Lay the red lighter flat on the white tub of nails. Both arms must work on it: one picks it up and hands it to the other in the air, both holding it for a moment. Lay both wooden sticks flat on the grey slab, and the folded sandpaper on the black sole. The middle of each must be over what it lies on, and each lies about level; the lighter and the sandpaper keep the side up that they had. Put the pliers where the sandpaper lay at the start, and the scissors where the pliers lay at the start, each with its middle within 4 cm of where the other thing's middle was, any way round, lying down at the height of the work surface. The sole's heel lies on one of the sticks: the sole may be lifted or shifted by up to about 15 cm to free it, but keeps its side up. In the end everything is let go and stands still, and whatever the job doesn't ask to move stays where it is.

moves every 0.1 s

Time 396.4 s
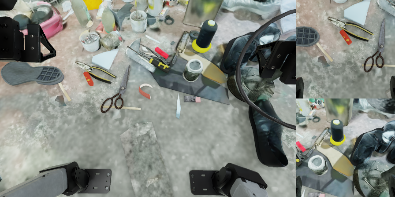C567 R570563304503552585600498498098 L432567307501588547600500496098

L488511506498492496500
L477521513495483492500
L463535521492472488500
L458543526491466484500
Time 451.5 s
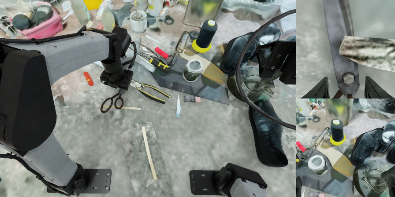C567 R570564304503552585600498498098 L470637320500600500595500470042

L500523497493500502500
L499523497493500503500
L499523497493500503500
L500519498494500502500
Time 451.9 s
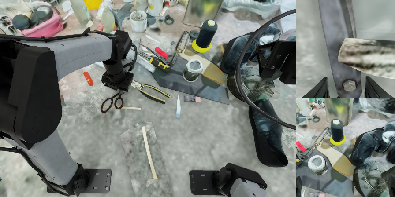C567 R570564304503552585600498498098 L470639319499600497595500470042

L500519497494500502500
L500519497495500502500
L500519497495500502500
L500519497495500502492
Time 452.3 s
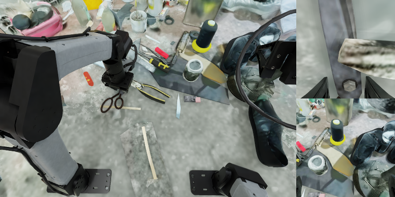C567 R570564304503552585600498498098 L469639319498600496595501470040

L500519497495500501492
L500519497495500501484
L500519496495500502484
L499519496495500502484
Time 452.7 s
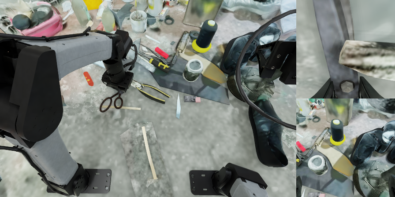C567 R570564304503552585600498498098 L469639319498600497595501470029

L500519496495500502492
L500519495495500502492
L500519495495500502492
L500519495495500501490
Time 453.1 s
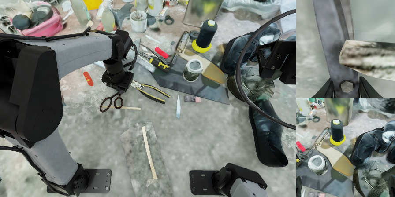C567 R570564304503552585600498498098 L470639319498600497595501470029

L500519495494500501490
L500519495495500502490
L500519496495500502490
L500519495495500502490
L500519495495500502490
L500519495495500502490
L500508498498500501490
L500496501500500500490
L495497503
L490497505
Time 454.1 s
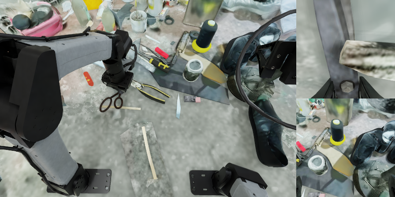C567 R570564304503552585600498498098 L469639320499600496596500471028

L486497507
L484496508
L490496506
L495496504
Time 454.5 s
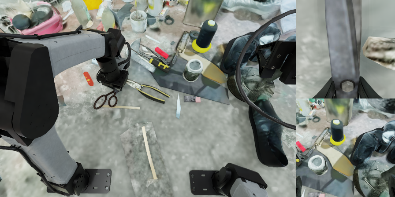C567 R570564304503552585600498498098 L465639321499600496596500471027

L499496503
L500496503
L500496503
L500496503
L500496503
L500496503
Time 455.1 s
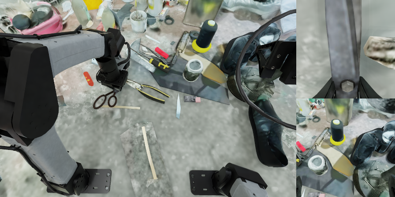C567 R570564304503552585600498498098 L465639321499600496596500471027

L500496503
L501497504
L501497503
L501498503
L501498503
L501498503
L501498502
L501498502
L501498502
L501498502
L501498502
L501498502
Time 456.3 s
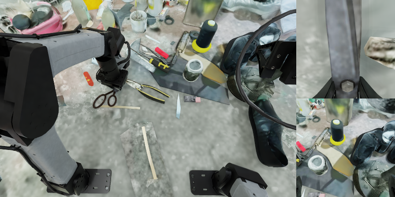C567 R570564304503552585600498498098 L465639321499600497596500470027

L501499502
hold
hold
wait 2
L500496501501500500490
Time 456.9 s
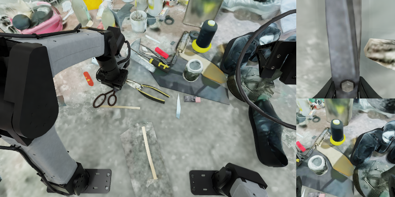C567 R570564304503552585600498498098 L465638322499600497596500470027

L500492502
L501476506507500498490
L502462510513500497490
L499447514517495495490
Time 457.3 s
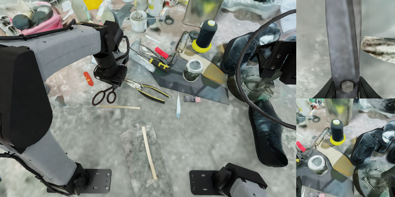C567 R570564304503552585600498498098 L465633323500600502596501471027

L495442515517490494490
L485458519511476494490
L477474522504465493490
L472491522499457492490
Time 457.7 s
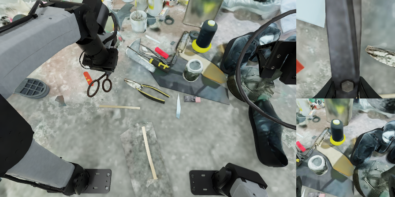C567 R570564304503552585600498498098 L461616329503598517599499487027

L472501523496454492490
L473515523494452492490
L474522522493452491490
L474529521493452492490
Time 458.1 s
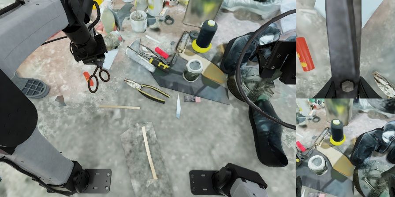C567 R570564304503552585600498498098 L450615337501599517592493538027

L475534519492454492490
L483547511489464495490
L490557502486475496490
L497555496486485497490
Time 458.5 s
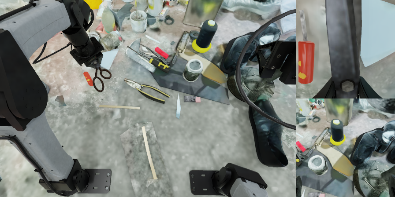C567 R570564304503552585600498498098 L444627340500600507575496566026

L499548495487491498490
L500537496490495499490
L500532496492496499490
L500531494492497499490
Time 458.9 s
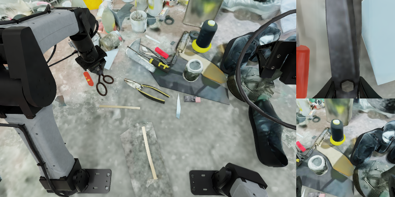C567 R570564304503552585600498498098 L444636339499600498572502569026

L500532493492497499490
L500527494493498499490
L500521495495498499490
L500516497496498498516
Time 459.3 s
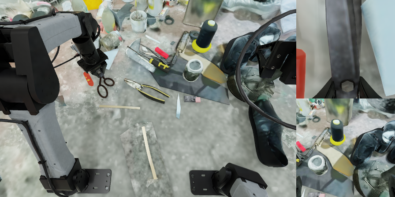C567 R570564304503552585600498498098 L444639338499600495572504570028

L500515497496498498516
L500515497496498498511
L500517496496498499500
L500517495496498499500
L500517494495498499500
L500517494495498499500
L500517495495498499500
L500517495496498498500
L500518496496498498500
L500518494495498499500
L500518494495498499500
L501518494495498499500
L501518494495498498500
L500518494495498499500
L501518494495498499500
L501518494495498498500
L501518494495498498500
L500518494495498499500
L500518494495498499500
L501518494495498499500
L501518495495498498500
L501518495495498499500
L501518495496498499500
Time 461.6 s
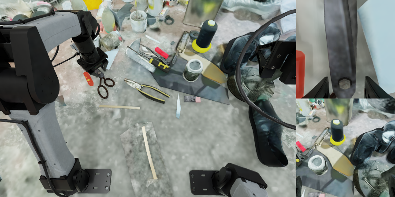C567 R570564304503552585600498498098 L444638339499600496572503570041

L501518495496498498500
L500519493495498499500
L501519493495498499500
L501519493495498498500
L500519493495498499500
L500519493495498499500
L501519493495498498500
L500505498498499499500
L500492502502500500500
L500476507507500500500
L500461508511500500500
L505455502513511500500
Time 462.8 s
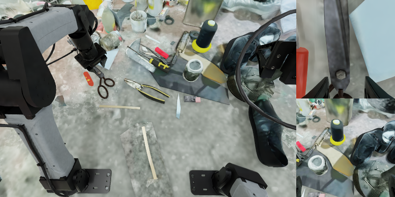C567 R570564304503552585600498498098 L444631341500600504572497569041

L510458493511523501500
L515476480506535502500
L520494472501543504500
L523505469498547505500
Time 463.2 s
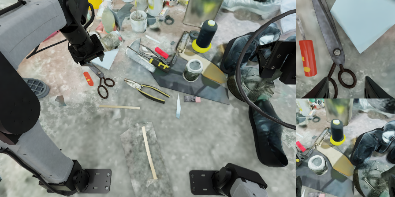C567 R570564304503552585600498498098 L447619338500599515590493544041

L523505470498549506500
L523503471500550505500
L523502471501550505500
L522505470501550506500
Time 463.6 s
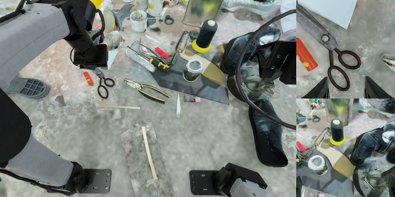C567 R570564304503552585600498498098 L454616330501599517600499497041

L523507470501550506500
L523510470501551506500
L522511470501550506500
L522512469501550507500
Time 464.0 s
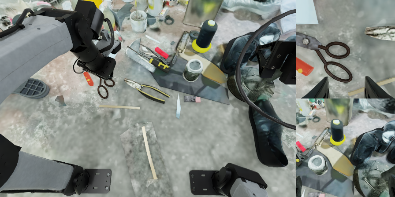C567 R570564304503552585600498498098 L460615323503598520587507451041

L523513469501550507500
L523514469502550507500
L522515469502550507500
L521516469502549508500
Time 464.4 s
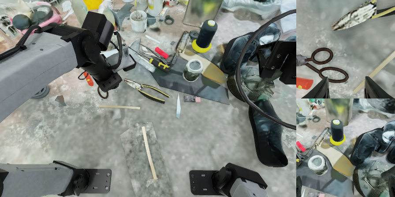C567 R570564304503552585600498498098 L466616316506597523558515420041

L521517469502549509500
L520518469502547509500
L518518470502546509500
L510516479501532507500
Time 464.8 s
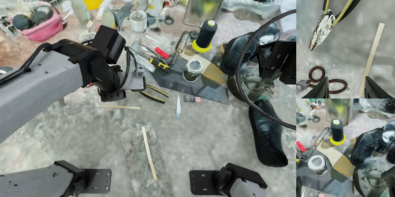C567 R570564304503552585600498498098 L474617307510596524509524403041

L504514486499519505500
L501513491498509503500
L500513491497505502500
L500514491497503501500
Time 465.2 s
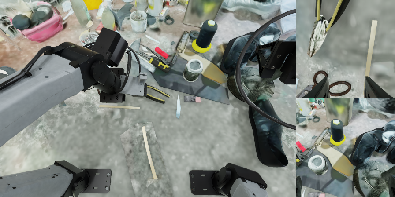C567 R570564304503552585600498498098 L475618307510596525498525403041

L500514491497502501500
L500513491497502500500
L501513492497502500500
L501513492496502500500
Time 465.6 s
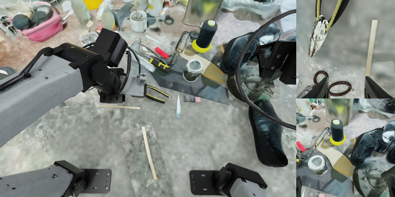C567 R570564304503552585600498498098 L475618307510596525497526403041

L501513492496501501500
L501513491496501500500
L501513491496501500500
L501513491496501500500
L501513491496501500500
L501513491496501500500
L501511493497501500500
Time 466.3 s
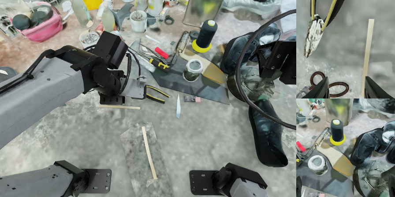C567 R570564304503552585600498498098 L474619305510597524497524403041

L502507496
L502504497
L502504498
L502504498
L502503498
L502503498
L502503498
L502503498
L501503498
L500519495493501502500
L498535493487501505500
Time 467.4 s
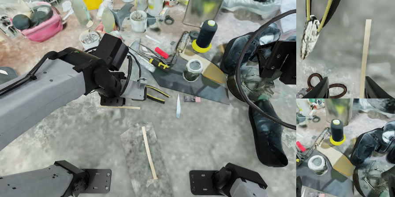C567 R570564304503552585600498498098 L474622305509597521496522402041

L496545491484501507500
L495546489483501507500
L496535491487501505500
L497527492490500504500
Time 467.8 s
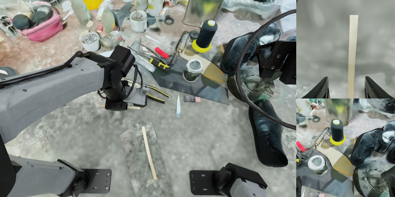C567 R570564304503552585600498498098 L473634302502600507495507400041

L497521493492500503500
L497521492492500503500
L496522492491500503500
L496522492491500503500
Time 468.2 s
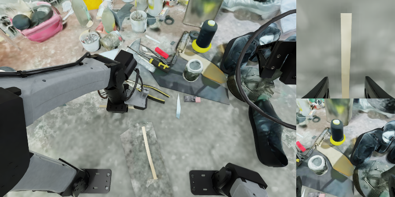C567 R570564304503552585600498498098 L472639300499600499495499400041

L497516494493500502500
L497515494494500502500
L498515494494500502500
L497515494494500502500
L498514494494500502495
L498514494494500502495
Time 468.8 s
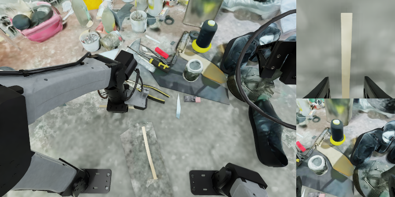C567 R570564304503552585600498498098 L472639300498600499495499400039

L497515494494500502490
L497514492494500502490
L497514491493500502490
L497514490493500502490
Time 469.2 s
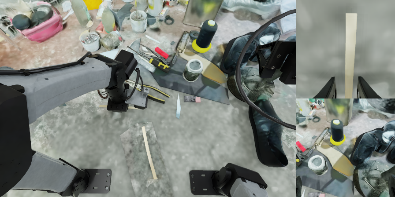C567 R570564304503552585600498498098 L473639301498600500495500400026

L497514491493500502490
L497514491493500502490
L497514490493500502491
L497514490493500502493
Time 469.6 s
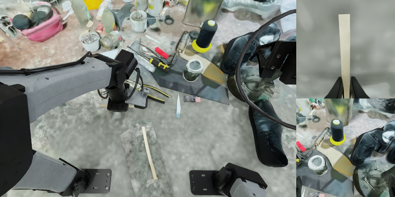C567 R570564304503552585600498498098 L473639301498600500495500400010

L497514490493500502495
L497514490493500502495
L497514490493500502495
L497514490493500501495
L497514491493500501505
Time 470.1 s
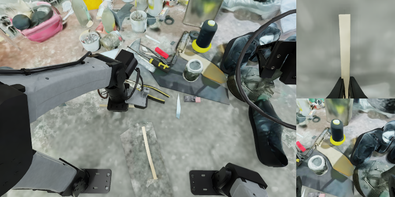C567 R570564304503552585600498498098 L473639301498600500495500400008

L497514490493500502500
L497514490493500502500
L497514490493500502500
L497514490493500501500
L497514490493500501500
L497514490493500502500
L496514490493500502500
L499504496498500500500
L501495502502500499500
L503479505507500496500
L505463509513500493500
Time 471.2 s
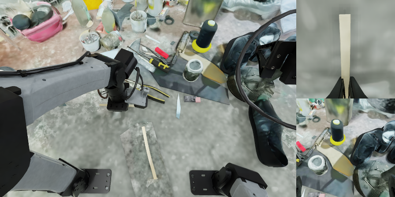C567 R570564304503552585600498498098 L473637302500600504495504400008

L508449506517494490500
L509446499517487488500
L510463483507474488500
L510479471498464488500
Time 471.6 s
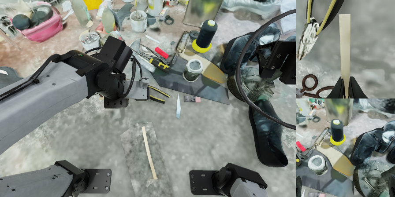C567 R570564304503552585600498498098 L476621303510597523504523403008

L511492465491457488500
L511495464489452487500
L512495465489450486500
L511496465489448486500
